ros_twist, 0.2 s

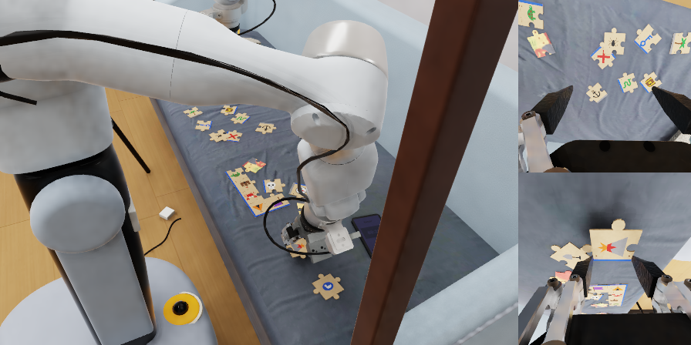R 426 -85 34, 0 45 -89, -100 2 1, 50. L 464 435 181, 0 0 -100, -19 98 0, 97. Camera 81 -682 823, 30 70 -64, 92 -40 -1

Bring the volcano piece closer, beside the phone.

right_twist: {linear: {x: 0.088, y: 0.050, z: 0.015}, angular: {x: -0.02, y: 0.04, z: -0.39}}
right_gripper: {position: 0.039}
left_twist: {linear: {x: 0.000, y: 0.000, z: 0.000}, angular: {x: 0.00, y: 0.00, z: 0.00}}
left_gripper: {position: 0.097}
